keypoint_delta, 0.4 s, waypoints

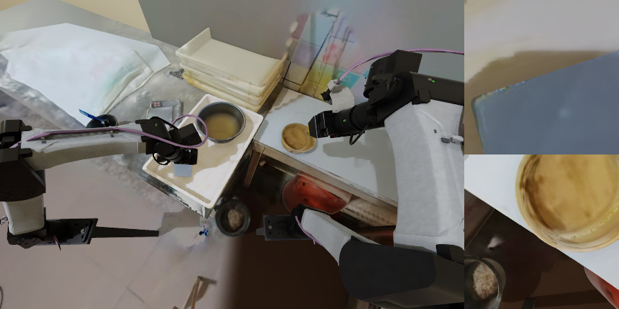R 270 377 284, -7 89 45, 99 0 14, 45. L -203 573 283, -11 95 31, 99 11 -1, 88. Camera 609, 1 89 46, 100 -1 0

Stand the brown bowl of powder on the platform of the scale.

R520625484464471515436456561 L464418412519495493521503521
